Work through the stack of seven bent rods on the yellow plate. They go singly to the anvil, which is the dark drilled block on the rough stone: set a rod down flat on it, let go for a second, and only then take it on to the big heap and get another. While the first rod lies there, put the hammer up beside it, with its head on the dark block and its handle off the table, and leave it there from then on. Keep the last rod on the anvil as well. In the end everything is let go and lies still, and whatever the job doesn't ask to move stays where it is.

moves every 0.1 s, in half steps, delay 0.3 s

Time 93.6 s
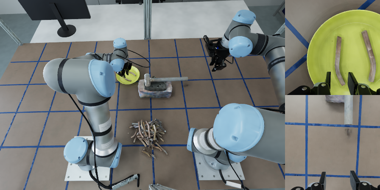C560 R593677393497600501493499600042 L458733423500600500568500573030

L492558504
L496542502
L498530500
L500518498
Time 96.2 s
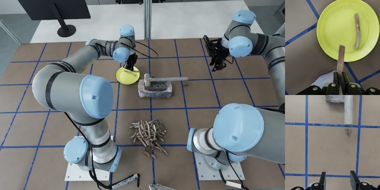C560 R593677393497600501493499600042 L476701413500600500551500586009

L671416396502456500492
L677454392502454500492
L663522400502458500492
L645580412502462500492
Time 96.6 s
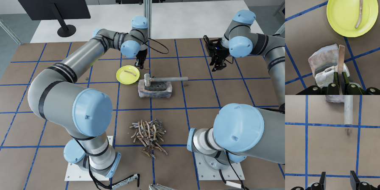C560 R593677393497600501493499600042 L494685402500600499536501593009

L609634435500474500492
L579670451500484500492
L550664467500492500492
L530648480
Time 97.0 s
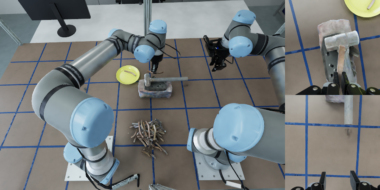C560 R593677393497600501493499600042 L515692390500600500518500598009

L516616488
L508588494
L504556496
L502534498
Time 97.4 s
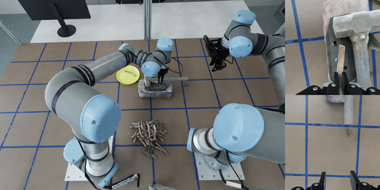C560 R593677393497600501493499600042 L519708387500600500516500599009

L502518498
L502508500
L502504500500500500522
L502500500500500500522
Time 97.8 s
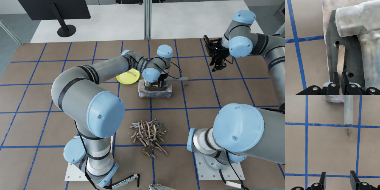C560 R593677393497600501493499600042 L520715387500600500515500599009

L500502500500500500522
L500502500500500500522
L500502500500500500511
hold
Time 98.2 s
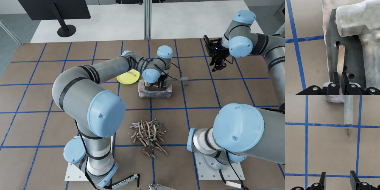C560 R593677393497600501493499600042 L520716386500600500515500599020

hold
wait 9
L500498500500500500470
L500498500500500500470
L500498500500500500470
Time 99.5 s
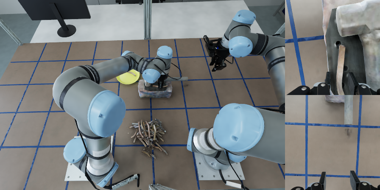C560 R593677393497600501493499600042 L520716386500600500515500599031

hold
L500498502500500500485
L502498502500500500492
L502498502502500500492
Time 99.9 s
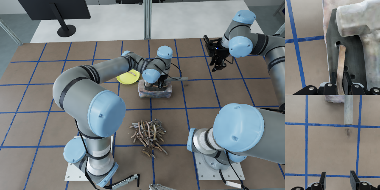C560 R593677393497600501493499600042 L520716386500600499515501599009

L502500502502500498492
L500500500
hold
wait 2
L498478500
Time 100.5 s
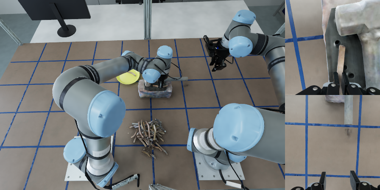C560 R593677393497600501493499600042 L520716387500600500515500599009

L498454500
L494410480498514502492
L491368462498526502492
L481372414500556502492
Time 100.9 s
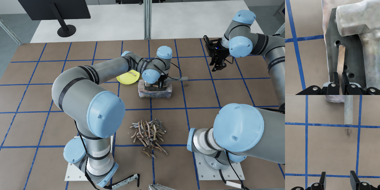C560 R593677393497600501493499600042 L520714386500600500516500599009

L470388372500584500492
L462436336500604500492
L453480309500618500492
L451524299500622502492
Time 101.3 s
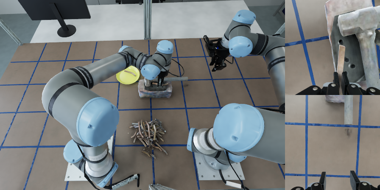C560 R593677393497600501493499600042 L518700378500600500535500594009

L449554295500622502492
L449578297500620502492
L449594301500616502492
L451606307500612500492
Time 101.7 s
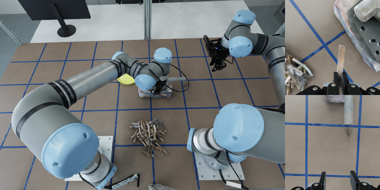C560 R593677393497600501493499600042 L513699358500600500571500571009

L454616313500610500492
L460612339500590500492
L464606364500572500492
L475588408500546502492
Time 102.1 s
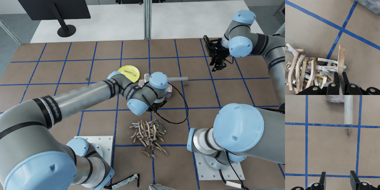C560 R593677393497600501493499600042 L507712331500600500597500525009

L483572442500528502492
L492550468500514502492
L496532484500508502492
L498520492
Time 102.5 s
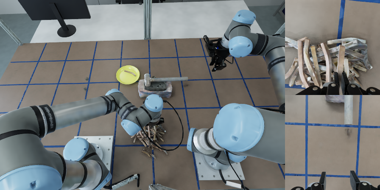C560 R593677393497600501493499600042 L503722319500600500600500502009

L498510496
L500506498500500500516
L500504500500500500516
L500504500500500500516
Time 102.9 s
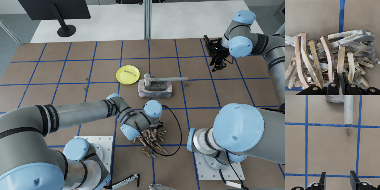C560 R593677393497600501493499600042 L503726317500600500600500499009

L500502500500500500516
L500500500500500500506
hold
hold
